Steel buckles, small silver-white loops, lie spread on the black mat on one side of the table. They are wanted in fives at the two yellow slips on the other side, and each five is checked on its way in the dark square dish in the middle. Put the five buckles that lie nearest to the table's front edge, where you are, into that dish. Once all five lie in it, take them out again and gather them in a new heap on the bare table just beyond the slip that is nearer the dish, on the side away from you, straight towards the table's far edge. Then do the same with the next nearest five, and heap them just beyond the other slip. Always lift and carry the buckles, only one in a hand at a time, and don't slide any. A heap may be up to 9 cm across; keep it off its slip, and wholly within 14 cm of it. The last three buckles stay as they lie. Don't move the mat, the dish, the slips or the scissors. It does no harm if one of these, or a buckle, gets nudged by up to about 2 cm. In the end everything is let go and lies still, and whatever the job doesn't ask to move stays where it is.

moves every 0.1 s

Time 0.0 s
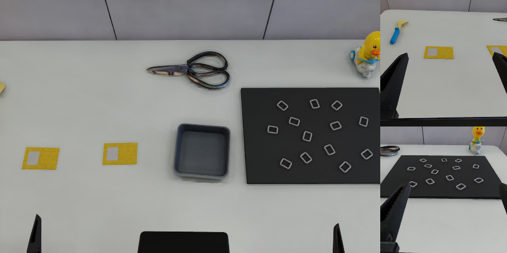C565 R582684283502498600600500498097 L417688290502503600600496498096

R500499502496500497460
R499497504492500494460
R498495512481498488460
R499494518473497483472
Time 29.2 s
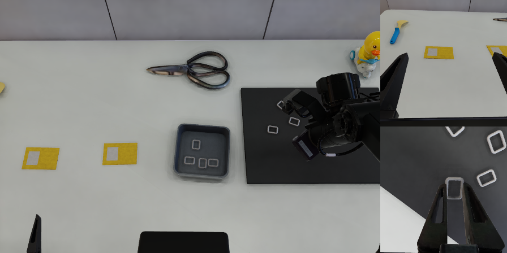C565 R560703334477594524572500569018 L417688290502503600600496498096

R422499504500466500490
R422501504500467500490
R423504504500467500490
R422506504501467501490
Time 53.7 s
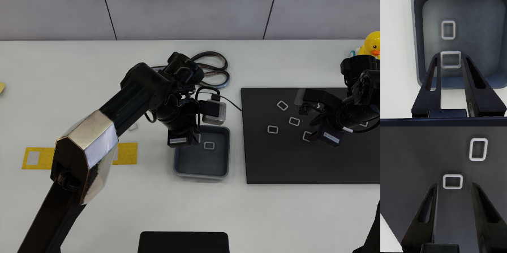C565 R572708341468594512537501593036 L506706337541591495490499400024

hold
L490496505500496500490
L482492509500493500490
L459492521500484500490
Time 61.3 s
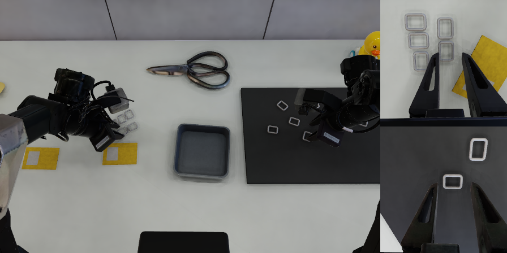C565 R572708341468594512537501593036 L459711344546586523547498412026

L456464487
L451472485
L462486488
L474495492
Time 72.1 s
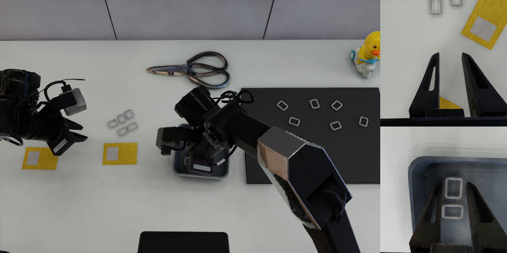C565 R502715327466594502509501600027 L442703340547585525548500412026

hold
R501490501
R501479501
R522472507501509501510
R543470513501517501510
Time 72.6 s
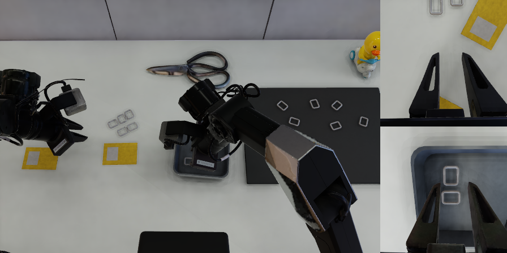C565 R507709328467594504516502599033 L442703340547585525548500412026

R565477518501525500506
R573486520501527500500
R577495518500528500500
R576497518500528500500
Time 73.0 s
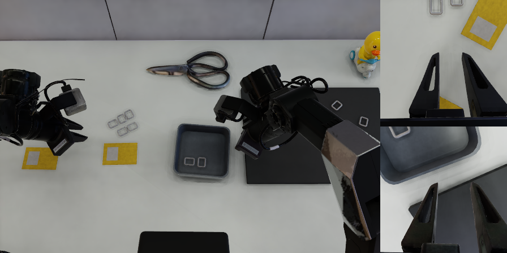C565 R534704335471594516550502586036 L442703340547585525548500412026

R576498518501528500500
R575499519501528500500
R576501519501528500500
R576502519501528500500
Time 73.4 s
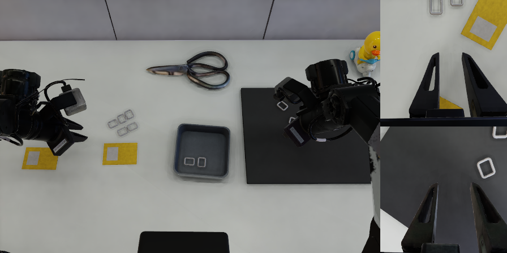C565 R564704342479594526579501562036 L442703340547585525548500412026

R574505518500528500500
R571507518500527500500
R552510514500520500500
R534510511501513500500
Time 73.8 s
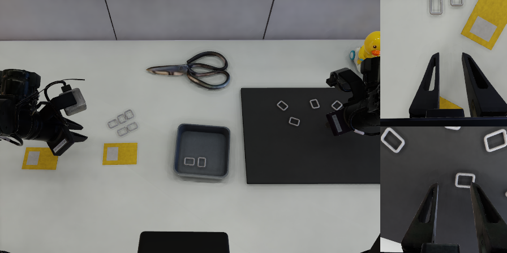C565 R588707347488594531594501534036 L442703340547585525548500412026

R514506505501505500500
R505502502
hold
hold
R502511500500501500500
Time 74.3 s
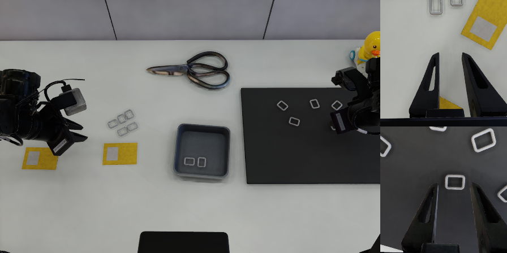C565 R590708348489594533595501531036 L442703340547585525548500412026

R503521499
R502521498
R500514498
R500505500500501500464
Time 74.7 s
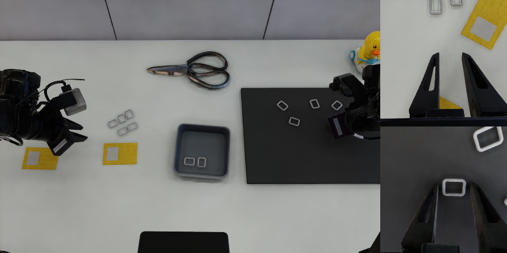C565 R591714348489594532595500530030 L442703340547585525548500412026

R500502500500501500464
R499502499499500500477
R499501499499500500478
R499501499500500500478
R499484498
R499465499
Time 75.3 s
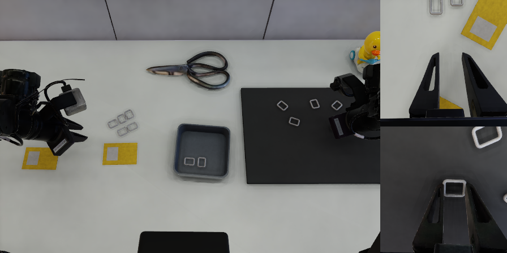C565 R591712347490595530595501530024 L442703340547585525548500412026

R499470502
R500484504
R499497500
hold
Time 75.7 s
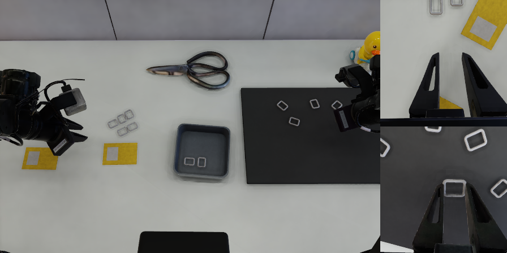C565 R591705348490594533595500530024 L442703340547585525548500412026

hold
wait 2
R492498497499497500490
R483496494499493500490
R462494489500483500490
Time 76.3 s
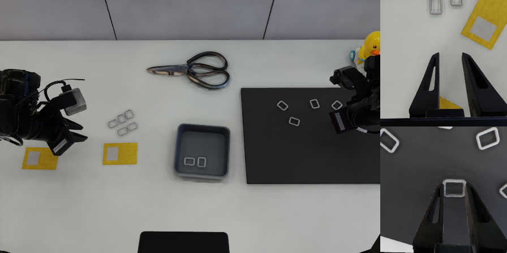C565 R587705347488595530593500536024 L442703340547585525548500412026

R446492484501476500490
R434492479501472501490
R431495477501470501490
R430497477500469500490
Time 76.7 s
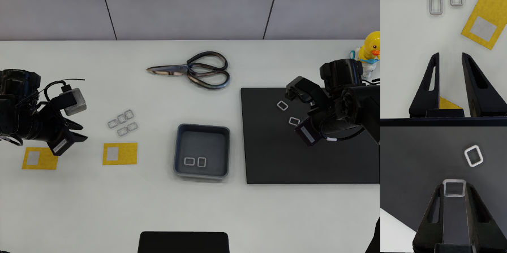C565 R562703340477594524573501568024 L442703340547585525548500412026

R431498477500470500490
R431500478500470500490
R430501479501470500490
R430506479500470500490
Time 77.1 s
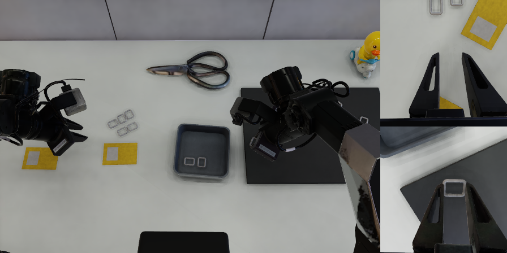C565 R535703332469594513540500592024 L442703340547585525548500412026

R430508478500470500490
R445519483500476500490
R459528487500482500490
R480528494500491500490
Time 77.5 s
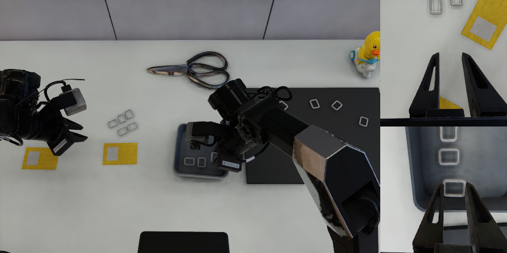C565 R516711326467594504512500599024 L442703340547585525548500412026

R493524497
R499512499500499500514
R500504500500500500509
R499500501501500501506
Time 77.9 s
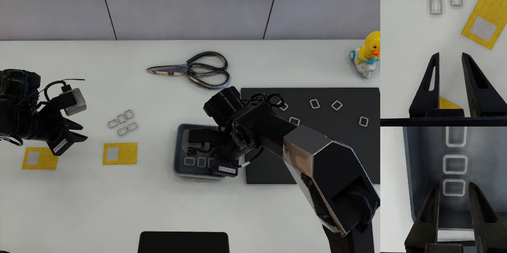C565 R515715326467594502510501599032 L442703340547585525548500412026

hold
hold
hold
hold
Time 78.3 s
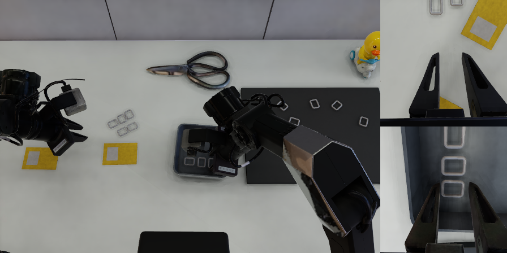C565 R515715326466594503510500599032 L442703340547585525548500412026

R500490500
R500480500
R518470510500503500500
R535465521501505501500
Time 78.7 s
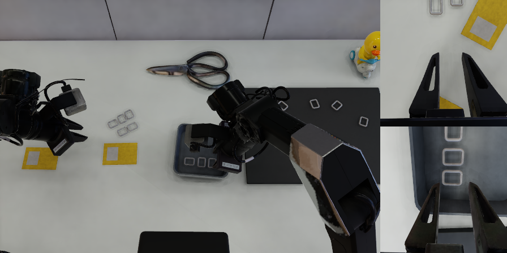C565 R519709327467594502511502599032 L442703340547585525548500412026

R556475532501509501500
R563486536501511501500
R568496536500512500500
R568499536500512500500
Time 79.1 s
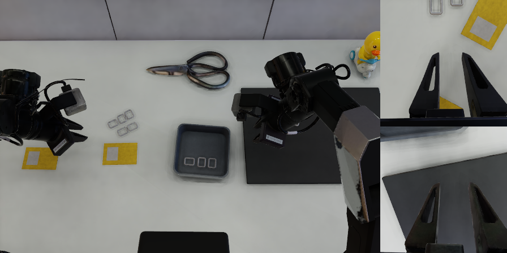C565 R543703340467594508524500597032 L442703340547585525548500412026

R566505534500511499500
R563509533500511500500
R545511524499508500500
R529512516499505500500
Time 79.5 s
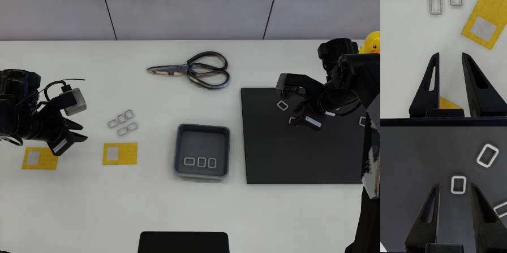C565 R564707350468594512536501593032 L442703340547585525548500412026

R511507506
R504503502
hold
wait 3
R500509501
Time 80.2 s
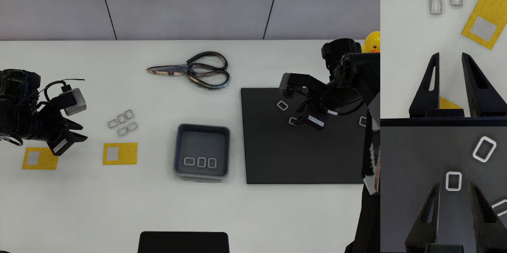C565 R566708351468594512536501593032 L442703340547585525548500412026

R500520500501501500500
R501519498
R501512497
R500504499499501500468
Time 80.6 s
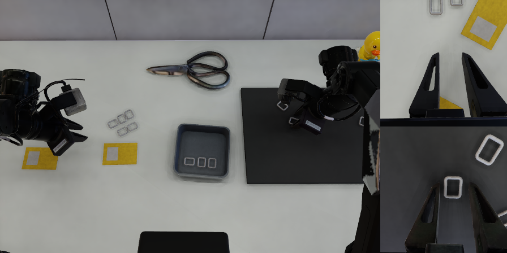C565 R566714351468594513537500593025 L442703340547585525548500412026

R500502499499501500468
R500502499499500500483
R500502499499500499483
R500502499499500500483
R499484498
R500466498
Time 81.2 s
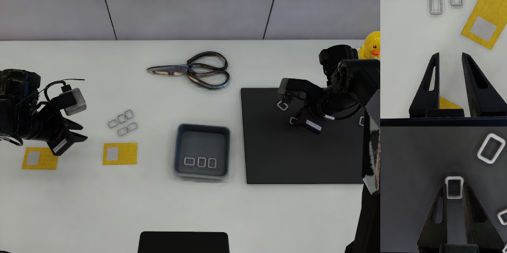C565 R566711350468594510537502593018 L442703340547585525548500412026

R500472501
R500486503
R500498499
hold
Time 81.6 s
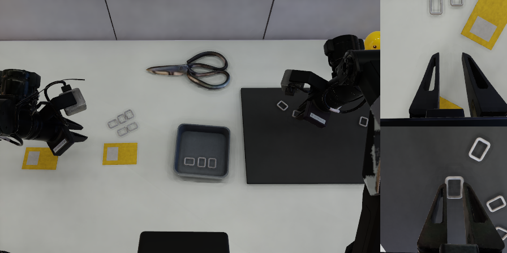C565 R566705351468594513537500593018 L442703340547585525548500412026

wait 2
R492498498
R485495496500498499490
R464493490500495499490
R447493486500493500490
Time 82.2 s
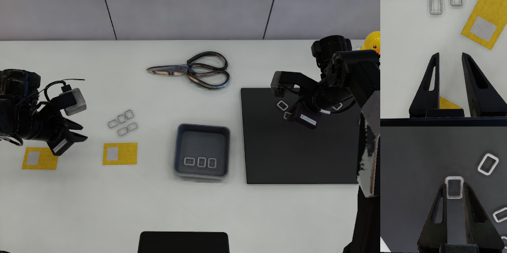C565 R558704349468594510534502594018 L442703340547585525548500412026

R435493483501490500490
R433495482501490500490
R432498482500490500490
R431500484501490500490
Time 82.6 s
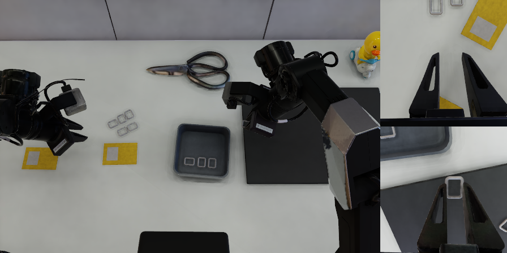C565 R532702343466594507523501597018 L442703340547585525548500412026

R432506483500490500490
R432510482500490500490
R448521486500492499490
R464531490500494499490
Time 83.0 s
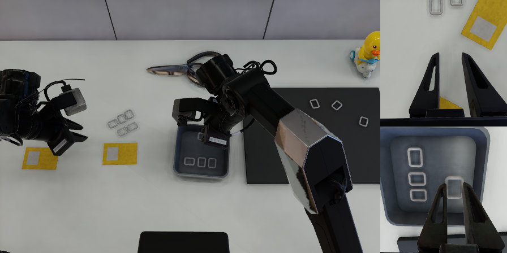C565 R508707338465594504510500599018 L442703340547585525548500412026

R484529495
R496524497
R500513499500501500514
R500505500500501500509
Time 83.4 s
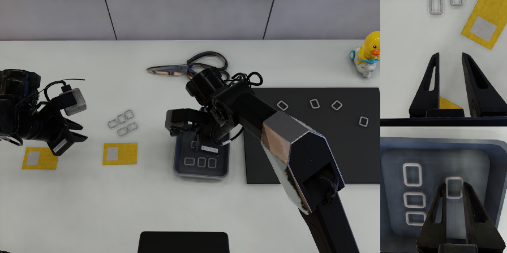C565 R506715337466594502509501600023 L442703340547585525548500412026

R500501500500500500507
hold
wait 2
R500489500
R500479500
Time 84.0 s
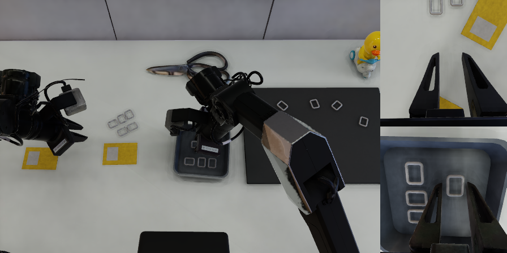C565 R506713337466594502509501600027 L442703340547585525548500412026

R521473504501512500505
R542472508501523500505
R565477510501532500500
R572485512501536501500
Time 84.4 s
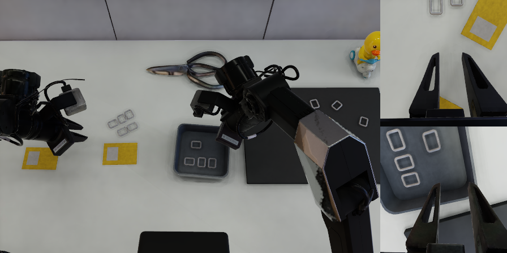C565 R523705340469594514542501591031 L442703340547585525548500412026

R576494509500537500500
R576497509500538499500
R575498509500538500500
R575498510500538500500
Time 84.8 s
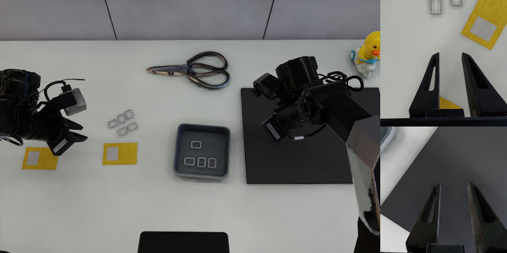C565 R552704344480594527582501557031 L442703340547585525548500412026

R576500511500538500500
R575501511501537500500
R575502510501538500500
R575503510500538500500
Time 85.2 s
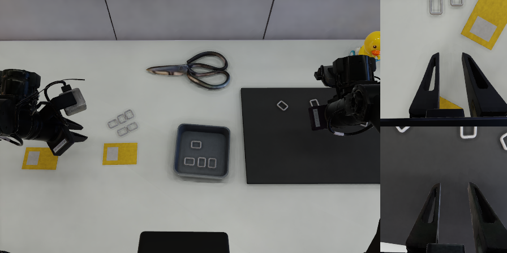C565 R582704347497594533600501506031 L442703340547585525548500412026

R573505511500536500500
R570508512500535500500
R551510508500526499500
R533510506500516499500
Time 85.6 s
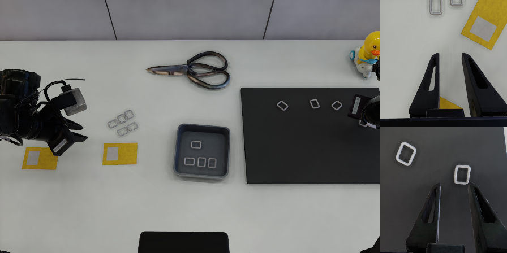C565 R606707350512594531594500465031 L442703340547585525548500412026

R513506503500507500500
R505502502
hold
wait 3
R501510500
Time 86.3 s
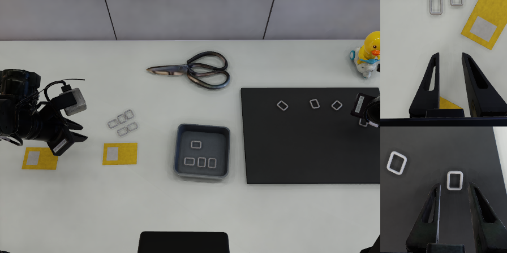C565 R608708351513594532592500462031 L442703340547585525548500412026

R502521500
R501521497
R500515497
R500505499500499500469
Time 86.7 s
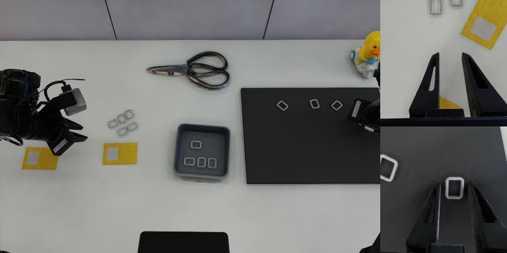C565 R608714351513594531592500461025 L442703340547585525548500412026

R500502500500499500469
R498502500500499501482
R498502499499499501483
R498502499499499501483
R498502500
R498484499
R498466499
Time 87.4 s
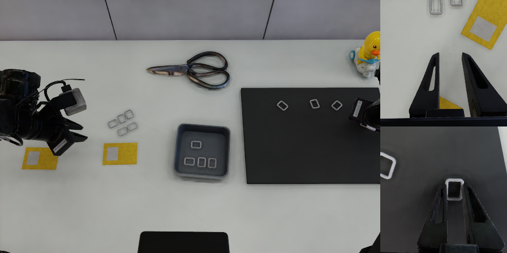C565 R608711350512595529592500461018 L442703340547585525548500412026

R499471502
R500484503
R499497499
R499501498
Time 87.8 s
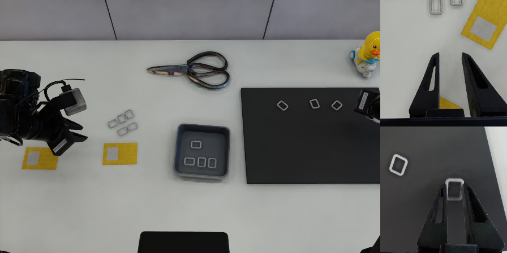C565 R609705351513594531592500461018 L442703340547585525548500412026

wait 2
R490498498500494500490
R480496496500489500490
R459494492500478500490
R441492490501468500490
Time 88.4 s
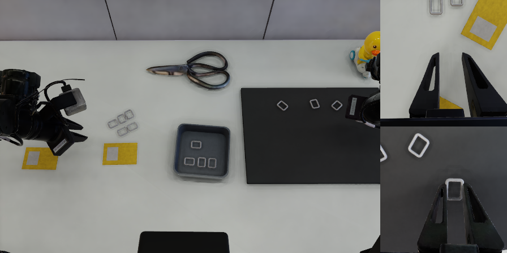C565 R598704349506595532598500482018 L442703340547585525548500412026

R430493489501463500490
R428495488501462500490
R428497487500462500490
R428498487500461500490
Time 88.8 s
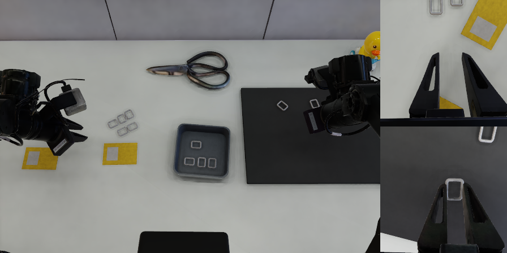C565 R571703345488594531594500535018 L442703340547585525548500412026

R428499487500461500490
R428499487500461501490
R428502488500462500490
R428504488500462500490
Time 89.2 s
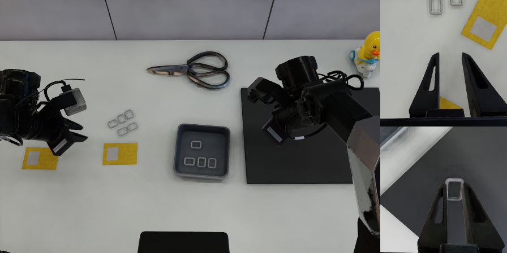C565 R543703341473594521562500578018 L442703340547585525548500412026

R427506488499461500490
R428508488499461500490
R439518490500468500490
R451527492500475500490
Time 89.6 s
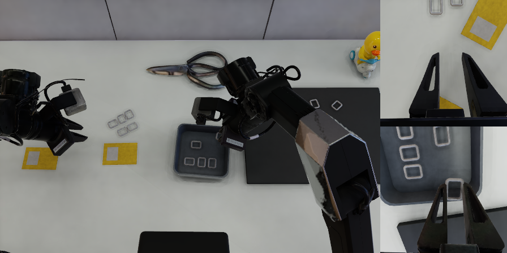C565 R518707337467594506517500598018 L442703340547585525548500412026

R474527495499487500490
R490524499499496500490
R499513500500500500514
R500505499500500500509
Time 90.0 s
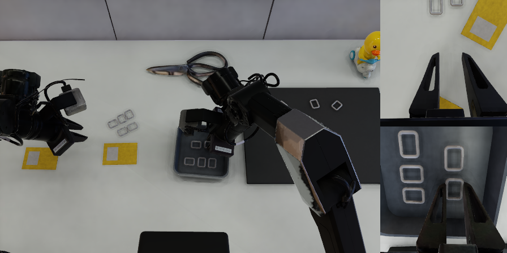C565 R513715337466594503510501599023 L442703340547585525548500412026

R500501499500500500507
hold
hold
hold
R499492500 L507497498499502500510
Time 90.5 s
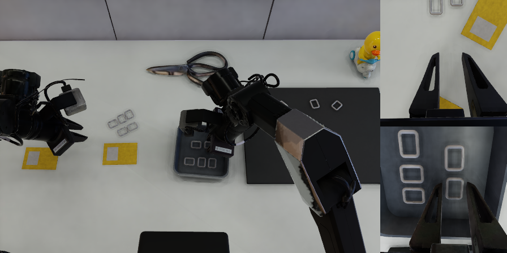C565 R514715337467594502510501599027 L442703339547585525548499412028

R499483500 L515495497499504501510
R514471497501507500500 L535494494499509503506
R528464494501515500500 L552495491498513504500
R549468489501525500500 L564497488498516505500
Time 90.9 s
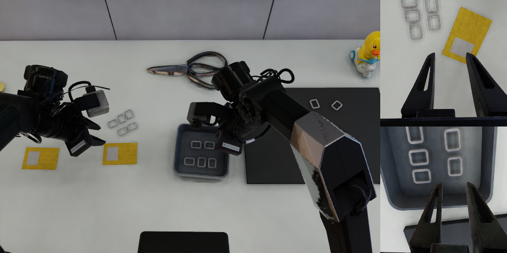C565 R520705335467594507525501597027 L455700336546587518537500407036

R560477486501531501500 L567500488498517505500
R567487482500534500500 L570502487498518506500
R568490481500534500500 L570505488498517506500
R567493481500534500500 L570508488498517506500
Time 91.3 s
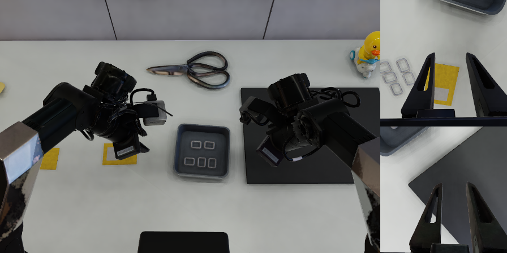C565 R545700329474594521566501575027 L481699331542591507516501401036

R568495482501534500500 L569510488498517507500
R563498484501532500500 L565514488498516506500
R560501484500532500500 L563517489498515506500
R543504489500522500500 L544520493499510505500
